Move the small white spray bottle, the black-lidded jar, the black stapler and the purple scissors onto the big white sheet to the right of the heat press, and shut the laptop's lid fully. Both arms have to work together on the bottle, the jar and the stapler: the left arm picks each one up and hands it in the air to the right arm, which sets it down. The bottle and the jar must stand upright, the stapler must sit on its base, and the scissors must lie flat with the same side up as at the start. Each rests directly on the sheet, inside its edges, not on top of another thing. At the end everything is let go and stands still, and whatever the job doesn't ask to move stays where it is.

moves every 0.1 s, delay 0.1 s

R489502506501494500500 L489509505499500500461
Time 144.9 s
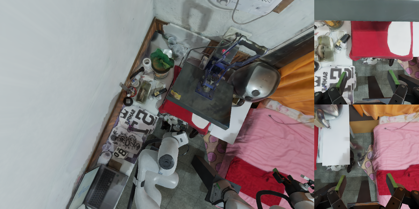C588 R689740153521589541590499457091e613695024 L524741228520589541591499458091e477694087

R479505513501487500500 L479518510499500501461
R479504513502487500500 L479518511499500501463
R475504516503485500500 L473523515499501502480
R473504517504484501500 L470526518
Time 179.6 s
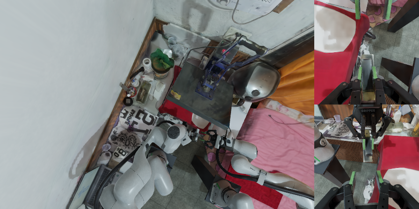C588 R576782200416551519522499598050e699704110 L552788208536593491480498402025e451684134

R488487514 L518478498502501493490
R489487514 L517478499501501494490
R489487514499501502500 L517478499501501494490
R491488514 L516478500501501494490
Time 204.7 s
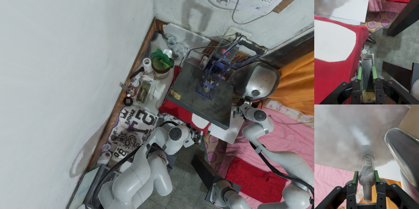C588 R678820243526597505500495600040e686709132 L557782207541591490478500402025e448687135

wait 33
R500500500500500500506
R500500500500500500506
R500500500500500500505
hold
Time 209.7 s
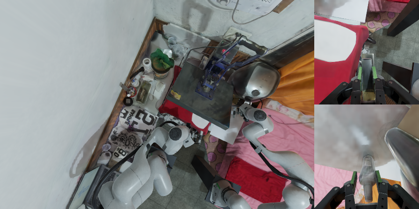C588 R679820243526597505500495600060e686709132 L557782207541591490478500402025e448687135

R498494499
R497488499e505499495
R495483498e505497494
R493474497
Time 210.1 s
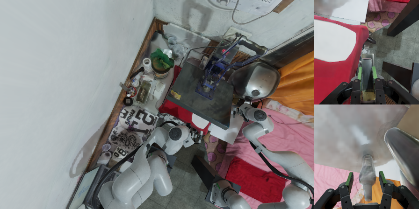C588 R678818243526597505500495600062e686709131 L557782207541591490478500402025e448687135

R492470497
R489457494500500501500
R486445491499501502500
R485445483498502509488
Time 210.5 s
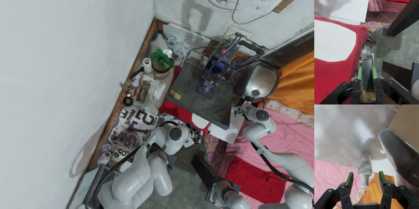C588 R675808244524597506502493600062e687706128 L557782207541591490478500402025e448687135

R485450476498503515488e514482468
R489465471498503520489e524491465
R491479468498504524500
R490489468499504526500
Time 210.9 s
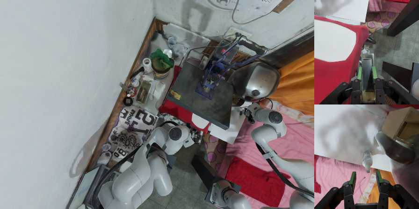C588 R673794239509599504509495599050e690702121 L557782207541591490478500402025e448687135

R486494471500504527500
R481495475502503529500
R478495477503503530500
R476493477504504530500
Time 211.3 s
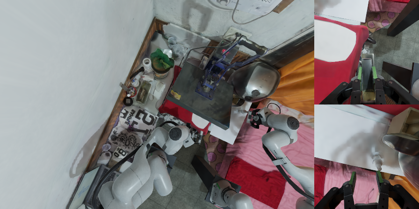C588 R673792231486599504517498599050e698704111 L557782207541591490478500402025e448687135

R474491477505504530500
R469489476506504530500
R466487474507504531500
R458486471507503531500
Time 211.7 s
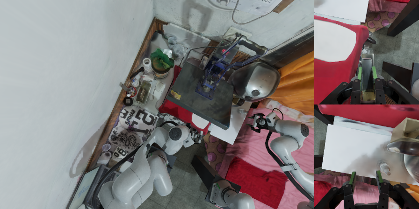C588 R669790225462592509524500597050e707710100 L557782207541591490478500402025e448687135

R453484468508503531500
R447483468508502528500
R444482468508501526500
R444481469508501524500
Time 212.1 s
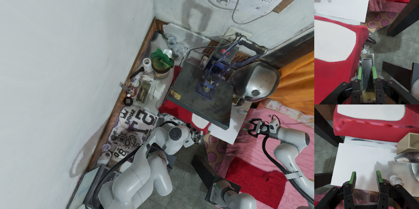C588 R659788217442580516528501596050e713718089 L557782207541591490478500402024e448687135

R443481470507500521500
R442481471506500518500
R442481471505499517500
R454483477504499513500
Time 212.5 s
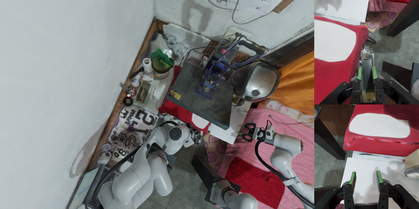C588 R645786210431570520528500596050e716724081 L557782207541591490478500402024e448687135

R454484478503499512500
R452484478502500512500
R447484476502500512500
R456485479502500511500
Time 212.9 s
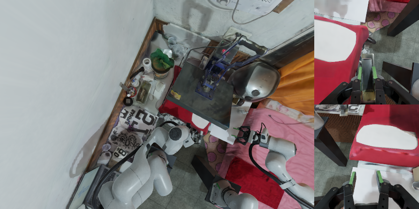C588 R634784206427565521527500596050e717727079 L557782207541591490478500402024e448687135

R455486480502499510500
R453486481502499510500
R447486481502499510500
R455487484501499509500
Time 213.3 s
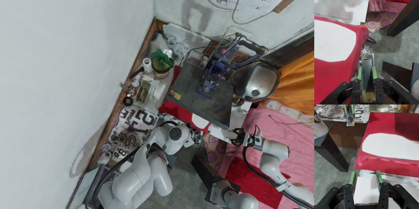C588 R623782202423560522527499596050e718728080 L557782207541591490478500402024e448687135

R453489487501499508500
R451490491501499508500
R445491491501499508500
R454494492500499506500
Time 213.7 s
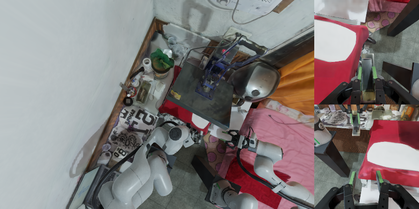C588 R611780201420556522526499597050e717729083 L557782207541591490478500402024e448687135

R453496493500498505500
R453497495500499504500
R449498496501499504500
R459500496500499503500
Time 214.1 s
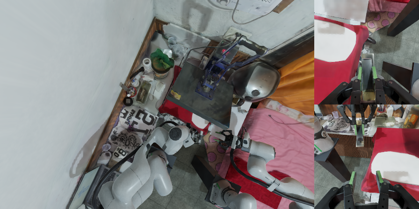C588 R598778201417552521525500597050e717729091 L557782207541591490478500402024e448687135

R458503497
R460504499500499501500
R460504502
R464505502
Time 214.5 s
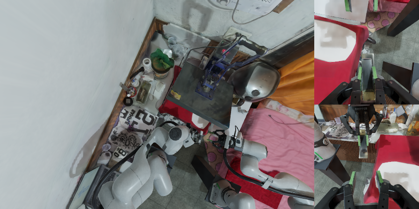C588 R585777201415549520523501597050e714729101 L557782207541591490478500402025e448687135

R469506504
R476507504
R481507504
R485507503
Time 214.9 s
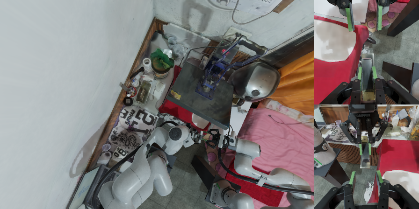C588 R577777202414548519522501598050e711727109 L557782207541591490478500402025e448687135

R488506503
R489506502500500498500
R489506502
R489506501
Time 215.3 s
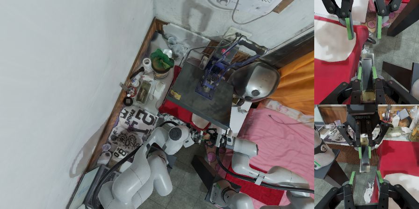C588 R574777203415549519522501598050e709726113 L557782207541591490478500402025e448687135

R488505501
R491505500
R494505500
R497505499
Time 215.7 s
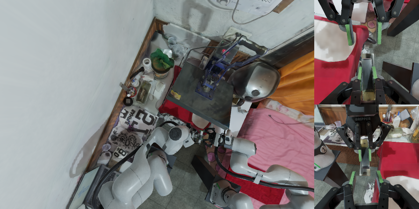C588 R571777204414548518521501598050e708726115 L557782207541591490478500402025e448687135

R498505499
R498505499
R498505498
R498504498
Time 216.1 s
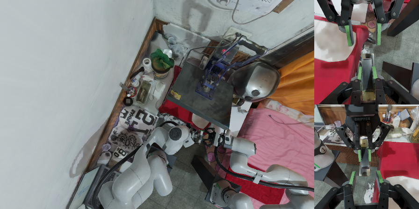C588 R571778204415549519522501598050e708725115 L557782207541591490478500402025e448687135

R498503498
R499502498
R500501498
R501500498
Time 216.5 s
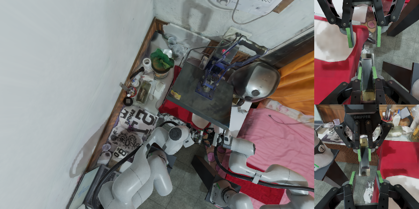C588 R571778204416550519522500597050e707724116 L557782207541591490478500402025e448687135

R501500498
R500499498
R500499498
R500499498
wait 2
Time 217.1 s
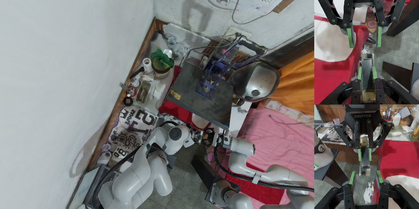C588 R571779204416550519522500597050e707723116 L557782207541591490478500402025e448687135

hold
hold
hold
hold
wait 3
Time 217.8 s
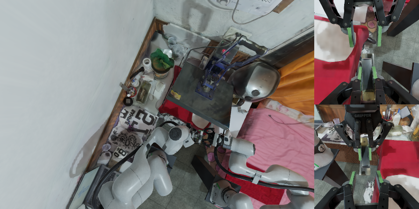C588 R571779204416550519522500597050e706724116 L557782207541591490478500402025e448687135

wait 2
R493503501
R486507502
R480511503
R475514504
R476513506
R480511508
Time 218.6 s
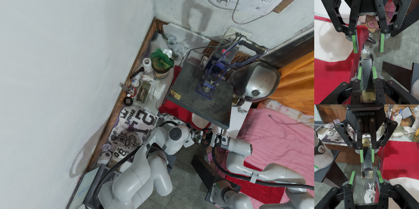C588 R566782202415549519522501598050e705724120 L557782207541591490478500402025e448687135

R487508511
R492507511
R496505511
R498504510
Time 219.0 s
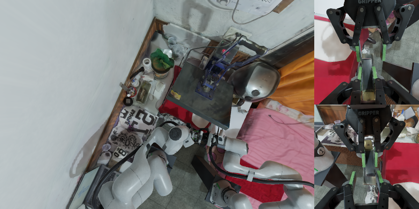C588 R563783203414548518522501598050e703725123 L557782207541591490478500402025e448687135

R498504509
R498504509
R498504509500501497460
R498503508500501498460
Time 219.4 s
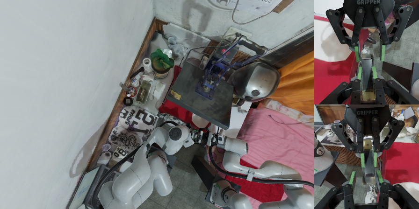C588 R562783204414548518522501598049e702725124 L557782207541591490478500402025e448687135

R498503506500501498460
R499502502500500498470
R499502499500500498477
R499502499500500498477
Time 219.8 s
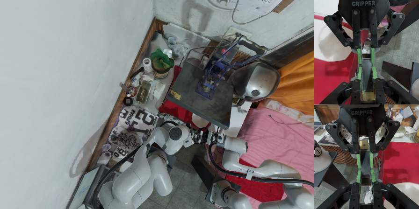C588 R562783206415549519523501597024e701724125 L557783207541591490478499403025e448687135

R499502499500499498477
L502499500
L502498500
L502498500
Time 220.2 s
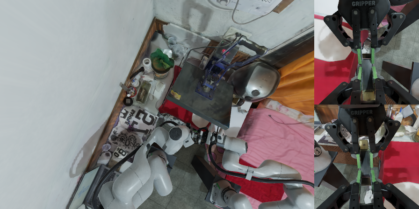C588 R562784205415550519523502597024e701723125 L557783207540591490478499403025e448687135

L502498500
L502498500501499499517
L502498500501499499517
L502498500501499499517
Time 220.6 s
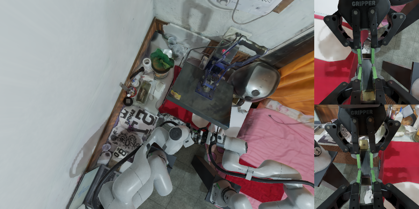C588 R562784205416550519523501597024e701723125 L557782207541591491478500402033e448687135

L501499499500500499508
R501498501 L499501497
R503497502 L499501497
R503497502 L499501497
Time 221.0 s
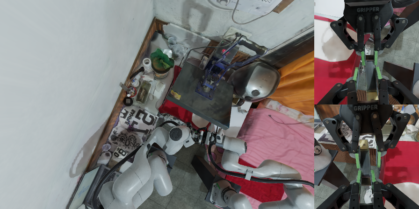C588 R562785205416551518522501598024e700722126 L558782208541591492478501402041e448687135

R502497501 L499501497
R501497499 L499501497
R501497498 L499501497
R501497498 L499501497
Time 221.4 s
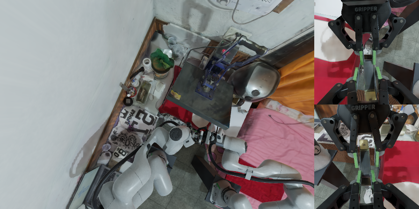C588 R562785206416551519522501597024e700722126 L558782208541591492478501402041e448687135

R501497498 L491489500499498499500
R500497498 L484476503499496499500
R499496497 L482471506500495499500
R507497494 L475467514500489498540
